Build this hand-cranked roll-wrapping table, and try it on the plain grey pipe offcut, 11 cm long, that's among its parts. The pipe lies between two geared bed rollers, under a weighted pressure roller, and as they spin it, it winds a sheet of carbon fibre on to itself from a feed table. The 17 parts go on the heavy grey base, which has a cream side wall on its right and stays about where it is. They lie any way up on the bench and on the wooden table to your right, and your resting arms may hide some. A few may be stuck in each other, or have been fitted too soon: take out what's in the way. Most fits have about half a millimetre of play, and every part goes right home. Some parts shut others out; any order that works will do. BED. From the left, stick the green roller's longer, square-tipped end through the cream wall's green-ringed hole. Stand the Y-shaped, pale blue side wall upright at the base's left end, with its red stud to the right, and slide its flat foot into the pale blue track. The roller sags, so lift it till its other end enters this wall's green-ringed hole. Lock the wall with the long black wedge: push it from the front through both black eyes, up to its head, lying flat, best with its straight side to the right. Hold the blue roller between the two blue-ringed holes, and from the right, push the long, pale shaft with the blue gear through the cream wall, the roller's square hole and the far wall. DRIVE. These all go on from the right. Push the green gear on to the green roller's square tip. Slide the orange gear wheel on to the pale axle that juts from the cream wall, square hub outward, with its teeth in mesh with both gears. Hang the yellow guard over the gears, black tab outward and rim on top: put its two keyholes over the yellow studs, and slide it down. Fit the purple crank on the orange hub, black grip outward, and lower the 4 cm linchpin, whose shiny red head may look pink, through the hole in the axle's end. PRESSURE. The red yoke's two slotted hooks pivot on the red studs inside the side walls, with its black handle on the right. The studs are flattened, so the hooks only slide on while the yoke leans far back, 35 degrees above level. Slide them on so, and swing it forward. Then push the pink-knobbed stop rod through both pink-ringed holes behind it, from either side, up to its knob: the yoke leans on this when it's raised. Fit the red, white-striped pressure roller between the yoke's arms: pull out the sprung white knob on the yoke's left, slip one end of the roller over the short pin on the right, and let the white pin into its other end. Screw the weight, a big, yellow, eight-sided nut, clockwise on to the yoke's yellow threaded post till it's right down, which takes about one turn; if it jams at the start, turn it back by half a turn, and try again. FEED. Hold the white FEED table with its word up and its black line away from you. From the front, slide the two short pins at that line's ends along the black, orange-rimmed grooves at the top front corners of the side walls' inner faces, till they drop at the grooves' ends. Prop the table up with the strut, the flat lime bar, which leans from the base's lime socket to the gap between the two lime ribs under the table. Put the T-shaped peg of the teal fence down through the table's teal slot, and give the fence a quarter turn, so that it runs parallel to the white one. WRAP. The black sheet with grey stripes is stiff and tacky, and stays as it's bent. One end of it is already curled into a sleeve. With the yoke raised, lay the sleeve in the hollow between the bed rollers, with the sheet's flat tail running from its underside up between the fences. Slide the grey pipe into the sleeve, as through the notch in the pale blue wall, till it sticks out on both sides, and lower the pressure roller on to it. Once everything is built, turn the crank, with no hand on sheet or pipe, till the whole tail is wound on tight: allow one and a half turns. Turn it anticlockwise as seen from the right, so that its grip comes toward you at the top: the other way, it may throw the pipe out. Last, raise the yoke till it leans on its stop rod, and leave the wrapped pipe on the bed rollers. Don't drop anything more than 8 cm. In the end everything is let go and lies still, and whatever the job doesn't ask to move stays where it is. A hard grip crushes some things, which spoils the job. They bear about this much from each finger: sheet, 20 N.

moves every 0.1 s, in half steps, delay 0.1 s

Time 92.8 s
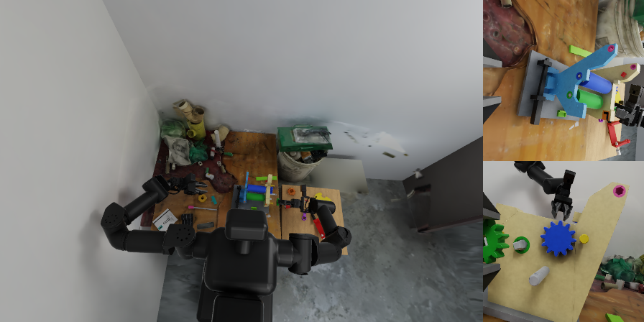C562 R564826352401501511504597524044e617773284 L453803363577563509511500401029e376730289

hold
R502500514
R504502531502500499490
R484502527
R465500514
R462498504
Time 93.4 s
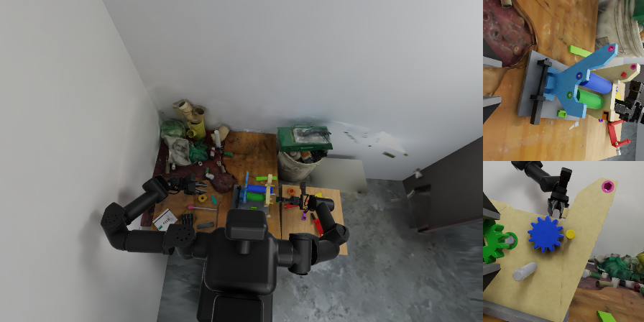C562 R562827356401502511504597525044e615774287 L453803363577563509511500401029e376730289

R468498502
R477500502
R482500499
R487500500
